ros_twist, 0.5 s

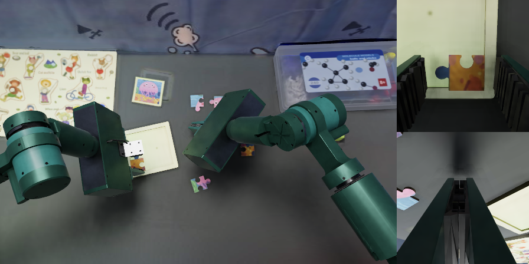R 429 -2 36, 28 41 -87, -82 57 1, 2. L 359 127 37, 5 -27 -96, -97 -23 1, 45. Camera 221 -8 714, 28 0 -96, 0 -100 0

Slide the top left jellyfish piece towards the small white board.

right_twist: {linear: {x: 0.138, y: -0.004, z: -0.006}, angular: {x: 0.08, y: -0.07, z: -0.15}}
right_gripper: {position: 0.002}
left_twist: {linear: {x: 0.000, y: 0.000, z: 0.000}, angular: {x: 0.00, y: 0.00, z: 0.00}}
left_gripper: {position: 0.043}
